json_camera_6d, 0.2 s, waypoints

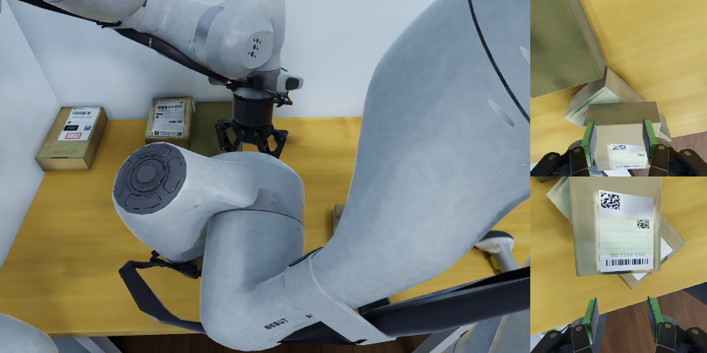R -80 148 628, 6 43 90, 97 19 -15, 58. L -32 -18 767, -7 82 57, 97 20 -16, 55. Camera 716, 1 -65 -76
{"right": {"position": [-0.080, 0.148, 0.628], "rotation": [0.240, -0.884, 0.402, 0.969, 0.193, -0.153], "gripper": 0.058}, "left": {"position": [-0.032, -0.018, 0.767], "rotation": [0.241, -0.544, 0.804, 0.968, 0.198, -0.156], "gripper": 0.055}}

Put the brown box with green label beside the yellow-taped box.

{"right": {"position": [-0.080, 0.148, 0.628], "rotation": [0.240, -0.884, 0.402, 0.969, 0.193, -0.154], "gripper": 0.058}, "left": {"position": [-0.028, -0.019, 0.771], "rotation": [0.237, -0.538, 0.809, 0.969, 0.189, -0.158], "gripper": 0.055}}
